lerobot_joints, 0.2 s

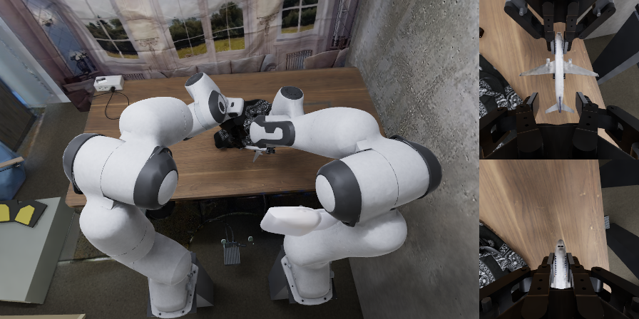R joints 17 -13 -7 -154 9 144 63, 405 -154 174, 4 13 -99, -97 25 0, 14. L joints -29 1 3 -133 -39 133 60, 434 -52 214, -12 -45 -88, -97 24 0, 47. Camera -200 2 1129, 51 -3 -86, -8 -100 -1
{"right_j1.pos": 17.5, "right_j2.pos": -13.4, "right_j3.pos": -6.7, "right_j4.pos": -154.1, "right_j5.pos": 9.3, "right_j6.pos": 143.9, "right_j7.pos": 62.8, "right_grip.pos": 17, "left_j1.pos": -29.5, "left_j2.pos": 0.7, "left_j3.pos": 2.9, "left_j4.pos": -133.2, "left_j5.pos": -38.8, "left_j6.pos": 132.9, "left_j7.pos": 59.8, "left_grip.pos": 55}

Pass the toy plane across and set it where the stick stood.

{"right_j1.pos": 17.5, "right_j2.pos": -13.4, "right_j3.pos": -6.7, "right_j4.pos": -154.1, "right_j5.pos": 9.3, "right_j6.pos": 143.9, "right_j7.pos": 62.8, "right_grip.pos": 0, "left_j1.pos": -30.2, "left_j2.pos": 2.3, "left_j3.pos": 2.1, "left_j4.pos": -134.6, "left_j5.pos": -41.1, "left_j6.pos": 136.5, "left_j7.pos": 61.7, "left_grip.pos": 55}
